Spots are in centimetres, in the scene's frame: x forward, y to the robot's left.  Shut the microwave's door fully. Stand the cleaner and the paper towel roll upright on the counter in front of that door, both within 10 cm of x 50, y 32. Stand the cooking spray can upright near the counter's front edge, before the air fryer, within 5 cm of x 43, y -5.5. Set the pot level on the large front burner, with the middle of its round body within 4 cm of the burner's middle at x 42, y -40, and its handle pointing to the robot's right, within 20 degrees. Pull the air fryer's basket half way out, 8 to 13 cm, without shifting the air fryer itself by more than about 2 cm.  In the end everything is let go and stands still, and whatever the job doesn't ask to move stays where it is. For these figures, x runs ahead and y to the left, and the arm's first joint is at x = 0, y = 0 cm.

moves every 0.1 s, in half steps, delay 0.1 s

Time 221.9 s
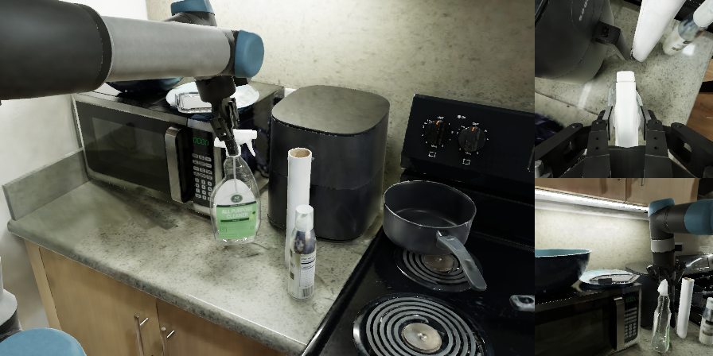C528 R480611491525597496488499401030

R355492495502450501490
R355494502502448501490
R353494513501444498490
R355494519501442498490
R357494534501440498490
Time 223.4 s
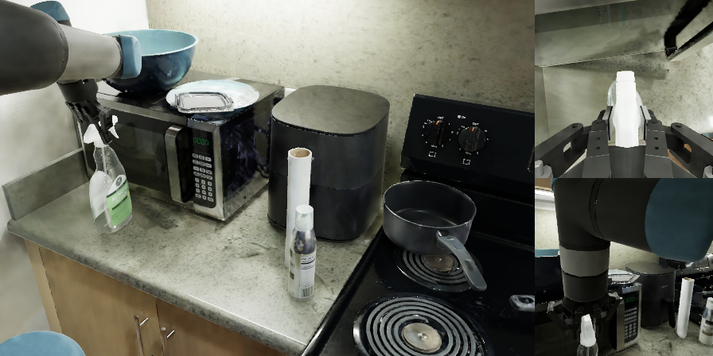C528 R404616513515597521581500442030

R499506502
hold
hold
R499500502500500500536
R499498502500500500536
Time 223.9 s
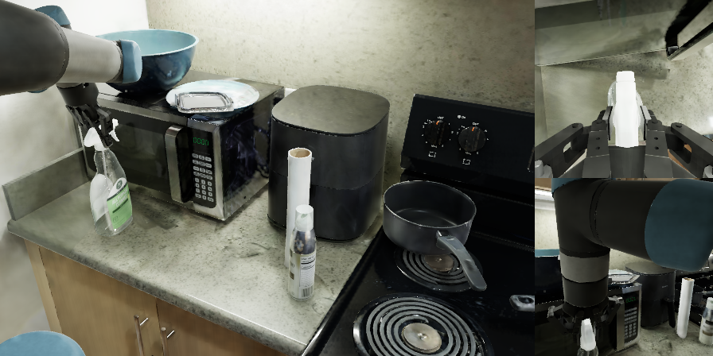C528 R404617513515597521581500442030

R499498502500500500536
R499496502500500500528
R499472502500500500516
R501446503500500500505
R525412494504500498500
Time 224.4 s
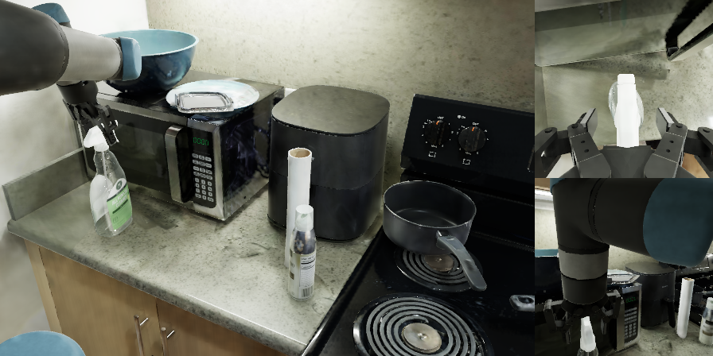C528 R404615513515597521581500442066

R547396484505502496500
R589416463509502494505
R611448449510502492505
R630478437512500491507
R630486437512502491500
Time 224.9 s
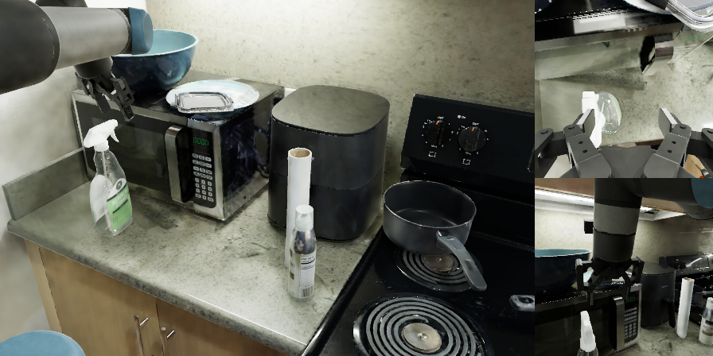C528 R420598506519595526581500441071

R631494435512502491506
R631496435512502491500
R631498435512500491505
R631498435512500491500
R631500435512502491500
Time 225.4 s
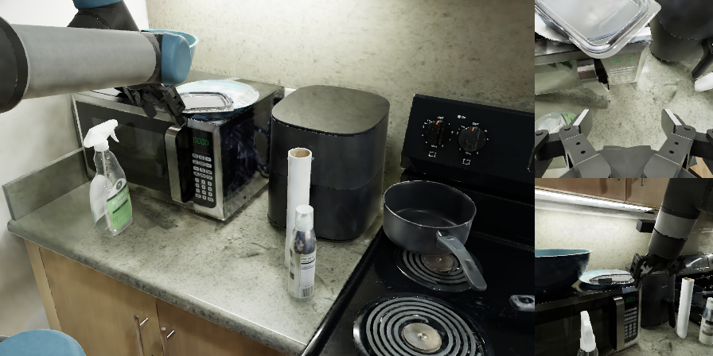C528 R450597492526590535581500441078

R631502435512502491500
R631506435512502491500
R630506437512500491500
R630508437512500491500
R630508437512502491500
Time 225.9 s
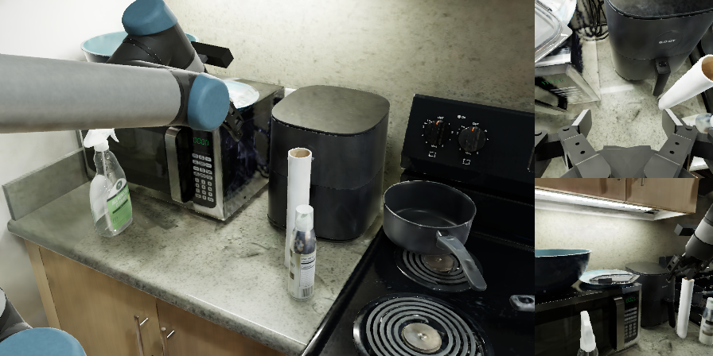C528 R480598478533584544580500440079

R622508439512502491500
R615506444511502490500
R587506457509500494500
R565506467505500496500
R531504484
